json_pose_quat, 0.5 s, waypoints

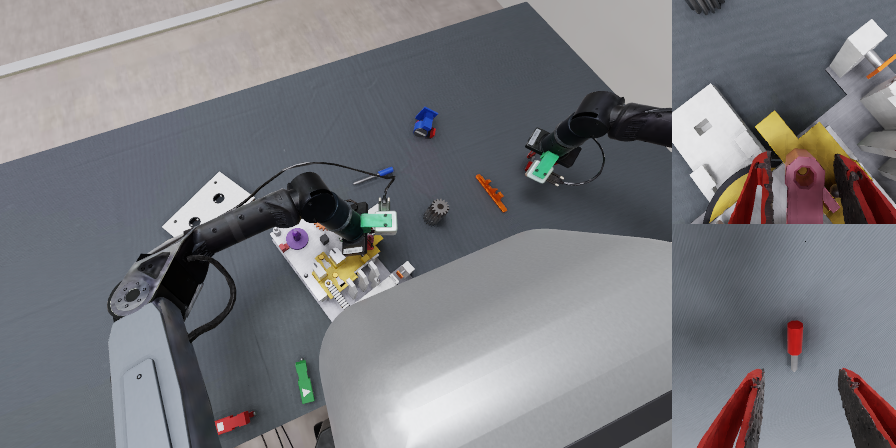R 387 -586 64, 15 -22 -96, 83 56 0, 37. L 358 -89 93, -23 -46 -86, -90 44 0, 30. Camera 169 76 773, 34 -15 -93, -40 -91 0
{"right": {"position": [0.387, -0.586, 0.064], "rotation": [0.117, 0.466, 0.875, -0.062], "gripper": 0.037}, "left": {"position": [0.358, -0.089, 0.093], "rotation": [0.225, 0.508, -0.820, 0.140], "gripper": 0.030}}

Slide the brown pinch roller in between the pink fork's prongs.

{"right": {"position": [0.386, -0.586, 0.064], "gripper": 0.038}, "left": {"position": [0.341, -0.058, 0.136], "rotation": [0.219, 0.528, -0.808, 0.144], "gripper": 0.033}}
